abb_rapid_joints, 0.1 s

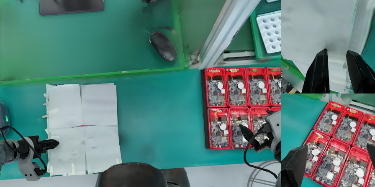R joints 20 -47 -59 -29 21 58 72, 187 -320 146, 69 30 -66, 39 -92 -1, 79. L joints -71 107 -101 -1 76 -42 35, 170 256 33, 15 -52 -84, 1 85 -52, 24. Camera 98 -5 939, 22 -1 -97, -7 -100 0
T_ROB_R: MoveAbsJ [20.3,-46.6,-58.5,-28.8,20.6,58.4,72.4], vmax, fine, tool0;
T_ROB_R: g_MoveTo 79.4;
T_ROB_L: MoveAbsJ [-71.3,106.7,-100.8,-1.3,76.3,-42.2,35.5], vmax, fine, tool0;
T_ROB_L: g_MoveTo 23.6;

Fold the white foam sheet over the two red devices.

T_ROB_R: g_MoveTo 79.8;
T_ROB_L: MoveAbsJ [-71.3,106.6,-100.8,-1.2,76.4,-42.2,35.6], vmax, fine, tool0;
T_ROB_L: g_MoveTo 25.0;
